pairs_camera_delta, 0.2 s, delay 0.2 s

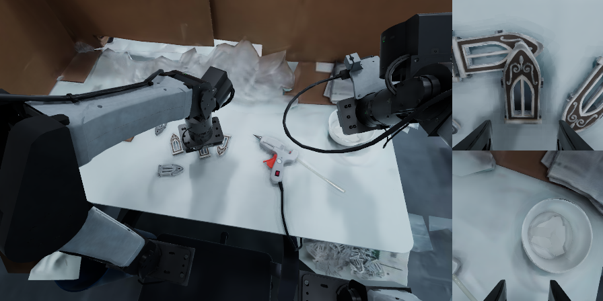R 274 -76 446, 18 -7 98, 95 -23 -19, 31. L -65 -16 578, -4 32 94, 96 -24 13, 48. Camera 556, -9 -44 -89

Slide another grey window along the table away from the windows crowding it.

R: position x=+0 y=+0 z=+0 rotation rx=+0.1 ry=+0.0 rz=+0.0 grip=+1 | L: position x=-3 y=+2 z=+11 rotation rx=-0.7 ry=-0.2 rz=+0.0 grip=+1
